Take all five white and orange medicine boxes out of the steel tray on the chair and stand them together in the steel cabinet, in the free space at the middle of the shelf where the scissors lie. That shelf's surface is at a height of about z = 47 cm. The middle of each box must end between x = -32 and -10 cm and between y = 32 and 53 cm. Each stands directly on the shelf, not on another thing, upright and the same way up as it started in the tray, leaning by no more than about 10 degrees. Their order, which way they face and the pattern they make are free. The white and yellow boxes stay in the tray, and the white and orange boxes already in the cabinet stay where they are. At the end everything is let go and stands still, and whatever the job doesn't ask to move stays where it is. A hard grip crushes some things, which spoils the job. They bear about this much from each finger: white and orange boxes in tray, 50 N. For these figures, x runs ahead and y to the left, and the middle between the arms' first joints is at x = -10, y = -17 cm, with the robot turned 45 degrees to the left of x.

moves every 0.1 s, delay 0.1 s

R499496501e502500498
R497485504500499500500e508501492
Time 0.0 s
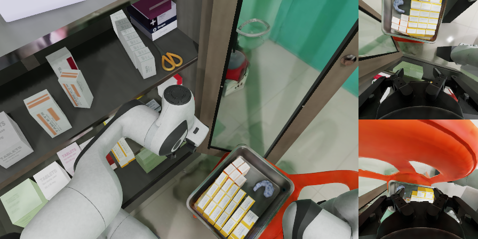C560 R598716279500600500443500418085e533631181 L502713347502600504445505417085e436632244

R493468508501498499500e517503485
R489450509500497499500e528504476
R488435506e540506470
R490426502499499499500e550508469
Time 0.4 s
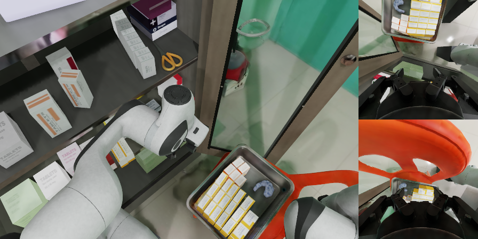C560 R597708282500600502446502416085e537632178 L502713347502600504445505417085e436632244

R495425497e558509472
R501430492e563510478
R506439488497503501500e563510485
R510450487496504502500e559509492
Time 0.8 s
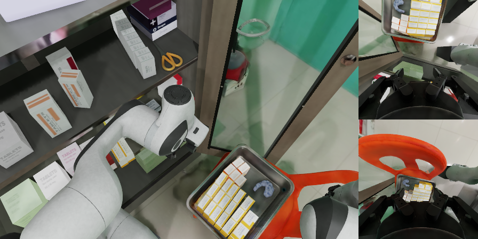C560 R595686282501600504447504415085e551634170 L502713347502600504445505417085e436632244

R511463489496504502500e551507498
R510476491496503501500e537505502
R506487494496502500500e523502503
R503495495496502499500
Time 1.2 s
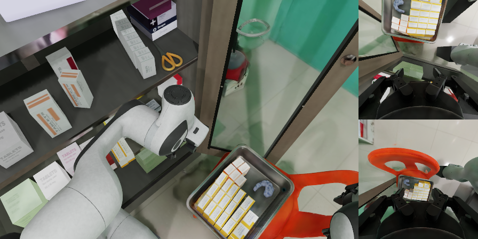C560 R598675280499600503445502417085e564637167 L502713347502600504445505417085e436632244

R501499496497502499500
R501500496497501499500
R502500496497501499500
R502500496497501499500
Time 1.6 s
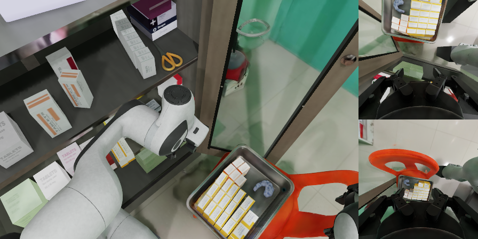C560 R598674280499600502444501417085e566637168 L502713347502600504445505417085e436632244

R501500497
hold
hold
L502500500e501500500
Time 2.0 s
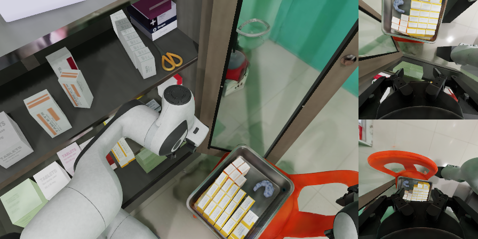C560 R598674279499600500443500418085e567637168 L502713347502600504445505417085e436632244

L506499500500499499500e504500498
L514497500501498497500e508499496
L523495499502497495500e514499494
L532494500503495493500e521499491
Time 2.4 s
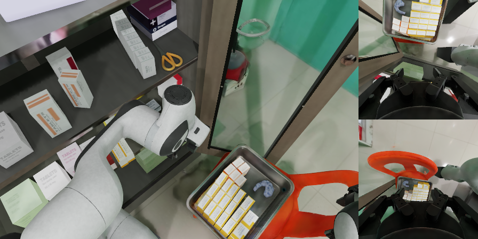C560 R598674279499600500443500418085e567637168 L504712347504600504445506417085e437632244

L539494501503493491500e527499489
L545495502503491490500e533499489
L550496503503490489500e537499489
L554499504502489488500e542499491
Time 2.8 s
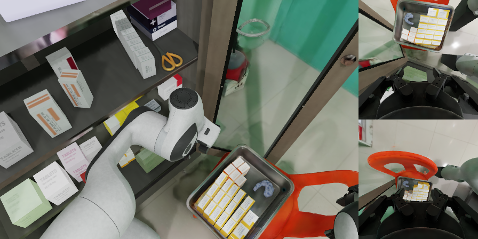C560 R598674279499600500443500418085e567637168 L516710346514599508450514414085e442633241

L558502506502488487500e545499493
L561506508501486486500e548499495
L562510509501485486500e550500498
L562514510500484486500e551501500
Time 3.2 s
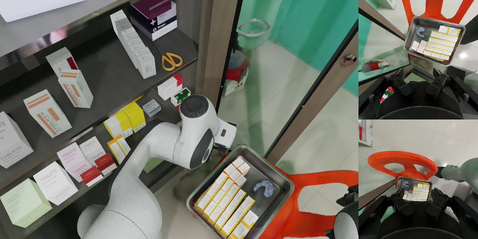C560 R598674279499600500443500418085e567637168 L533710345527595513463522410085e454633237

L560519511499483486500e552503503
L557524512498482485500e552504505
L553529513497481485500e551505508
L548533513496480486500e549505511
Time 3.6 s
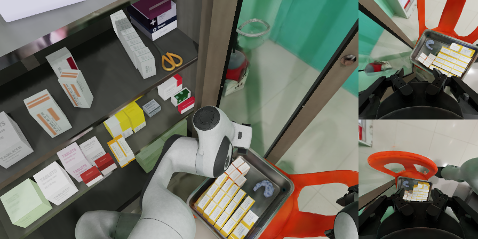C560 R598674279499600500443500418085e567637168 L553716347541590518484527405085e470635236

L542537513495479486500e547506513
L537541512494477487500e544506515
L531544511493476487500e541506517
L524546509493476488500e538506519
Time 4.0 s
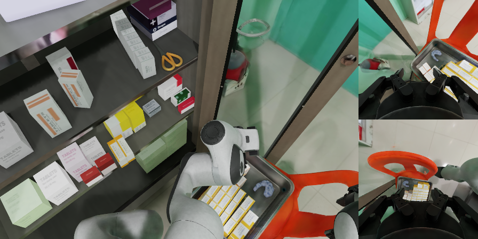C560 R598674279499600500443500418085e567637168 L564726349547585523505524403085e481637237

L518547508492476489500e535506520
L513547506492476490500e531505520
L508545503491477491500e528504521
L504543501491478492500e524503521
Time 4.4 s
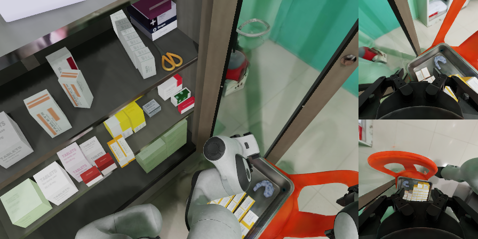C560 R598674279499600500443500418085e567637168 L568741350550582529529516406085e492640240

L501540498491479492500e520502521
L499536497492481493500e517501520
L498531496493483494500e513500519
L498525496494485496500e510499518
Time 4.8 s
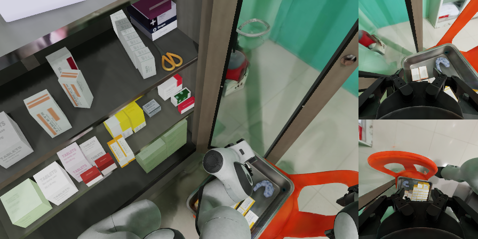C560 R598674279499600500443500418085e567637168 L567754349549581533548507413085e498643244

L499519496495488497500e507497516
L501512498496491497500e504496514
L502506499497494497500e501495512
L502502500497496498500
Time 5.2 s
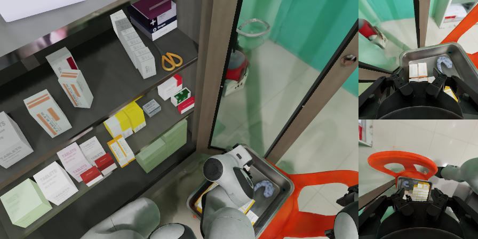C560 R598674279499600500443500418085e567637168 L566760348547581535557503418085e501644246

L502500501498498498500
L502499500498498498500
hold
hold
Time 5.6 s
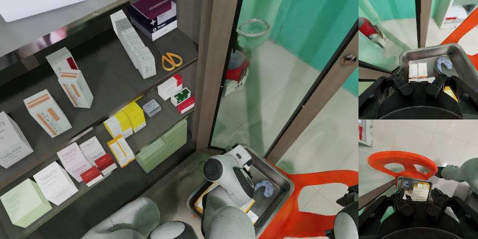C560 R598674279499600500443500418085e567637168 L566760348547581535558501419085e501643247

hold
hold
hold
hold
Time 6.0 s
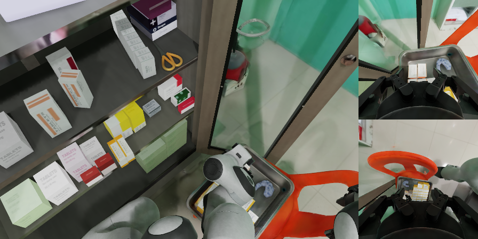C560 R598674279499600500443500418085e567637168 L567760348548581534560499420085e501642249

L502509504501500501493
L505517507501499501493
L505517508501499501495
L505519510
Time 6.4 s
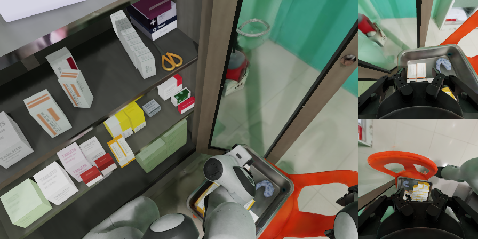C560 R598674279499600500443500418085e567637168 L567762347548581534560498420078e502642250

L504519509
L504520508
L502517507
L502515507
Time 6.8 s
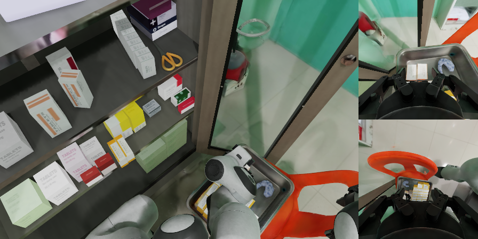C560 R598674279499600500443500418085e567637168 L568766349547581534561498421078e506645250

L501514507
L502514506
L501515506
L501515506
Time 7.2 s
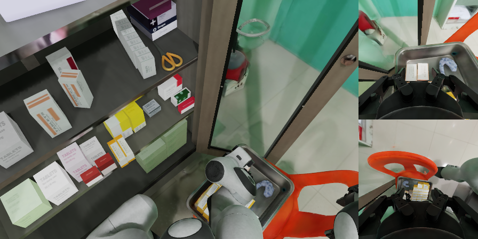C560 R598674279500600500443500418085e567637168 L569769349547581535561498421078e509649249

L501512506
L501509506
L501507505
L501506504
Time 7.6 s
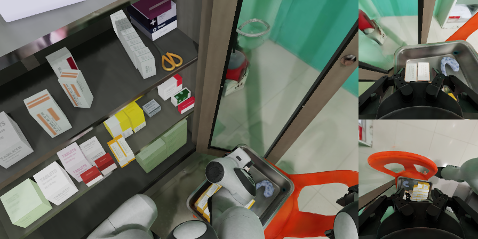C560 R598674279500600500443500418085e567637168 L569771349547581535561499421078e511651248

L500505504
L499505504
L499503504
L500501503
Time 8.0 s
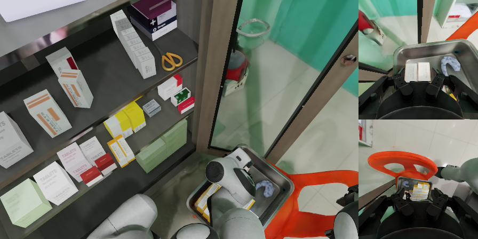C560 R598674279500600500443500418085e567637168 L569772350547581535560500420078e512653247

L500499502
L501498500
L500497499
L500497499
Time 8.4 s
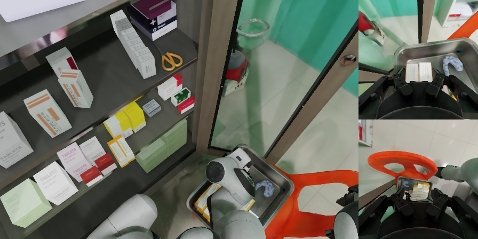C560 R598674279500600500443500418085e567637168 L569773351546581536560501420078e513655246

L500498499
L500498498
L500499498
L500499497
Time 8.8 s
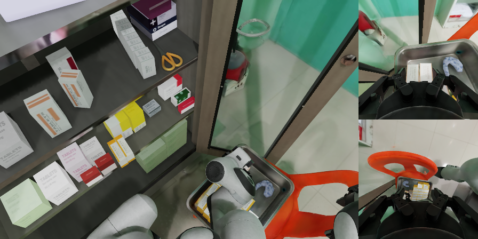C560 R598674279500600500443500418085e567637168 L569772351547581536561500420078e513654246

L500499497
L500499497
L500499498
L499499498
L499499498
hold
L498500499
L498500499
L498500499
L498500500
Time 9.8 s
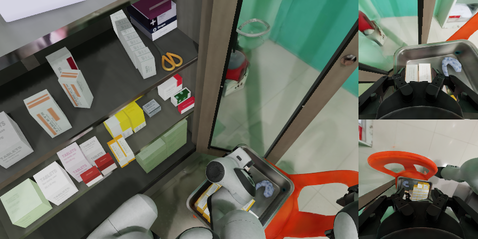C560 R598674279500600500443500418085e567637168 L569772350547581535561500420078e513654245

hold
hold
hold
L500500500500500501460
